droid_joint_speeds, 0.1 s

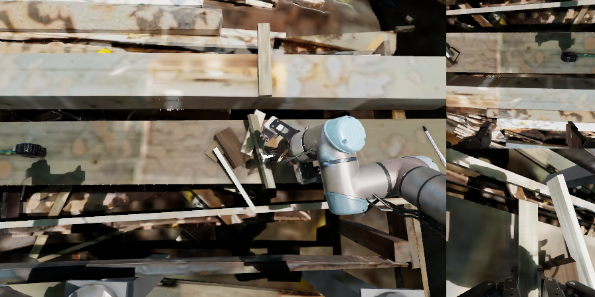R joints 100 -66 129 -157 -66 -5, 427 -64 730, 2 42 -91, -30 87 39, 24. L joints 73 -126 111 -102 -83 -16, 371 446 1173, 48 -1 -88, -2 100 -2, 88. Camera 261 47 1548, 23 2 -97, 2 -100 -1

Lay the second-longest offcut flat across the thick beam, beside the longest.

[0.05, -0.06, -0.21, 0.30, -0.17, 0.18, 1.00, 0.00, 0.00, 0.00, 0.00, 0.00, 0.00, 0.00]
